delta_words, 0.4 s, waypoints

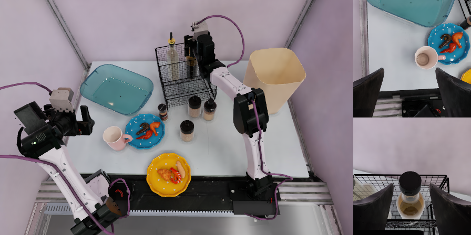R 48 678 811, -23 9 97, 97 0 23, 60. L -373 654 387, 7 58 81, 100 -1 -9, 86. Camera 943, -3 86 52, 100 4 0

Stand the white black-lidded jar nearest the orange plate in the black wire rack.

R right 6 up 38 near 72 tipnear 1 close 15 L right 0
